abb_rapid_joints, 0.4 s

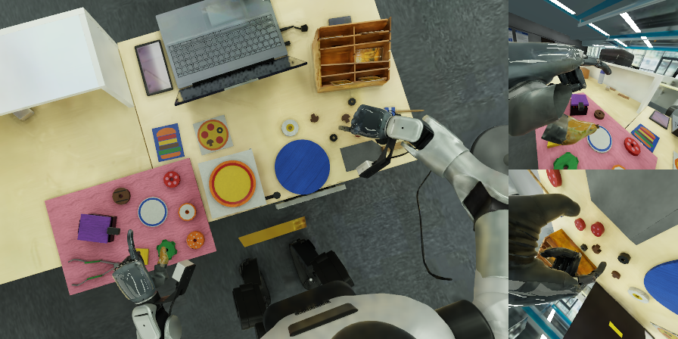R joints -51 -40 67 -57 56 -3 -26, 417 -313 36, 12 -7 -99, 54 84 0, 92, tips 22 85 135, 19 185 133, 2 107 74, -20 110 78, -39 109 74. L joints 15 25 -7 -105 -47 30 3, 324 338 190, 69 -27 -67, -70 -47 -53, 96, tips 56 -84 126, 70 -188 119, 28 -105 68, 7 -114 72, -12 -119 68. Camera 348 44 1263, 6 -2 -100, -34 -94 0
T_ROB_R: MoveAbsJ [-50.8,-39.5,67.2,-57.1,55.7,-3.4,-25.7], vmax, fine, tool0;
T_ROB_R: g_MoveTo 92.0;
T_ROB_R: Set_thumb [21.7,84.6,135.1];
T_ROB_R: Set_index [19.5,185.4,132.8];
T_ROB_R: Set_middle [2.0,107.1,74.2];
T_ROB_R: Set_ring [-19.5,110.1,77.7];
T_ROB_R: Set_little [-39.5,108.7,74.3];
T_ROB_L: MoveAbsJ [15.0,24.6,-6.8,-105.0,-46.7,30.2,3.4], vmax, fine, tool0;
T_ROB_L: g_MoveTo 96.0;
T_ROB_L: Set_thumb [55.7,-83.6,126.3];
T_ROB_L: Set_index [70.4,-187.9,119.2];
T_ROB_L: Set_middle [28.4,-105.1,67.5];
T_ROB_L: Set_ring [7.3,-114.2,72.0];
T_ROB_L: Set_little [-12.4,-119.4,68.1];

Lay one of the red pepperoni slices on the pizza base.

T_ROB_R: MoveAbsJ [-50.9,-39.1,67.4,-55.7,55.7,-4.3,-26.1], vmax, fine, tool0;
T_ROB_R: g_MoveTo 69.7;
T_ROB_R: Set_thumb [23.1,92.8,133.1];
T_ROB_R: Set_index [18.9,172.4,136.6];
